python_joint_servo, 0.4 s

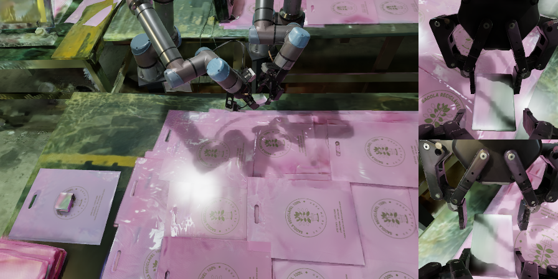R joints 109 -67 95 -122 -60 99, 509 121 153, -10 48 -87, 98 20 0, 57. L joints 69 -84 120 -142 -115 -125, 500 168 157, 10 -47 -88, -98 -20 0, 76. Camera 1352 -143 1147, -58 3 -82, 20 97 -11
right.servo_j([1.899, -1.171, 1.663, -2.137, -1.051, 1.729])
right.gripper.move(0.057)
left.servo_j([1.211, -1.468, 2.096, -2.485, -1.999, -2.186])
left.gripper.move(0.076)

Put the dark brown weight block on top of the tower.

right.servo_j([1.761, -1.243, 1.756, -2.115, -1.048, 1.635])
right.gripper.move(0.017)
left.servo_j([1.330, -1.576, 2.059, -2.291, -2.029, -2.058])
left.gripper.move(0.088)
